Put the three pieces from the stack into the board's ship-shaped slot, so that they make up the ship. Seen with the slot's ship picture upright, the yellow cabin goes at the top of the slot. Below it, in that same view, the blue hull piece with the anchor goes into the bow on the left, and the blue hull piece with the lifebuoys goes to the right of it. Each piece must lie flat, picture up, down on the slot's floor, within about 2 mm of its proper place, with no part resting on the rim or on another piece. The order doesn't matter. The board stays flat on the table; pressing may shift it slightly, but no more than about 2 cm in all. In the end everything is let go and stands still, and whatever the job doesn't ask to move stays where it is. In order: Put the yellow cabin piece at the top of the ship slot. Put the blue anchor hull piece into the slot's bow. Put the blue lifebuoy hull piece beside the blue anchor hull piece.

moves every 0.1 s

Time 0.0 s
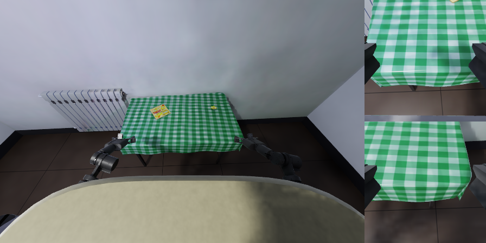C550 R602696372500565576600500500078e605641236 L396696374499566575600503499079e392641238 E500548

B505500505
L497505497 B510500508
L497505496 B515500511
L498503497 B518500513
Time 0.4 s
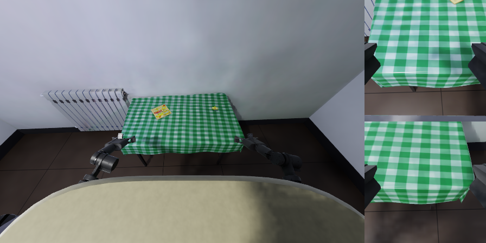C550 R602696373499565576600500500078e605641237 L396696374499566575600503500079e392641238 E500548

L497503498 B519499513
L497504498 B519499513
L499502498 B520499513
B520499514
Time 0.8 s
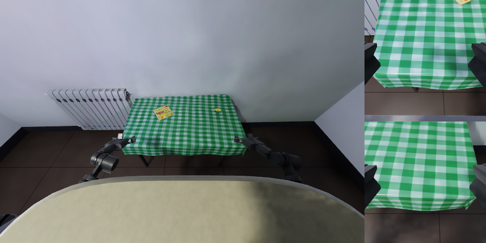C550 R604693374499565576600500501078e608639238 L398693374498566575600503500079e394638239 E500548

B520499514
B520499514
B519499513
B519499513
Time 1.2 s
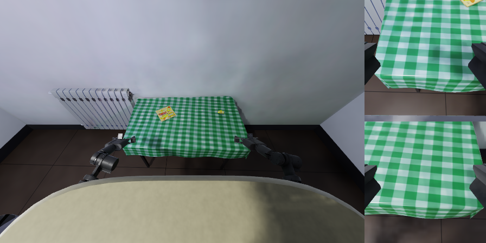C549 R604689379499565576600500501078e608634242 L398689378498566575600503500079e395634242 E500548

B519499514
B519500514
B519500514
B520500514
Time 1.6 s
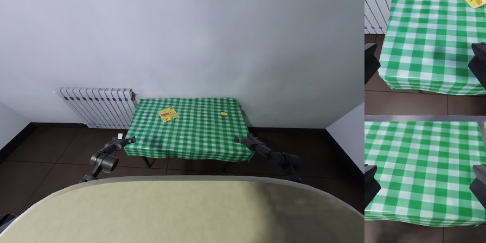C550 R602696371500565576600500500078e604641234 L396696373499566575600503499079e391641237 E500548

B520500513
B520500513
B520500513
B519500514
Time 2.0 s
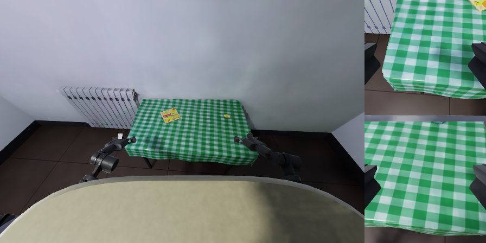C550 R602692374500565576600500500078e605638238 L396692376499566575600503499079e392638240 E500548

B519500514
B519500514
B519500514
B520500514
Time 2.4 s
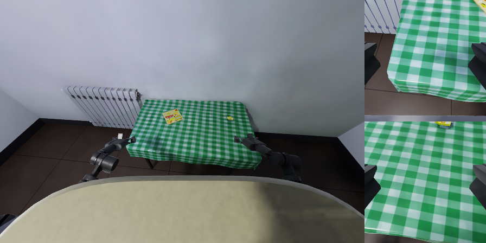C550 R609694373500565576600500500078e612640237 L403695375499566575600503499079e399640239 E500548

B520500514
B520500513
B520500513
B520500513
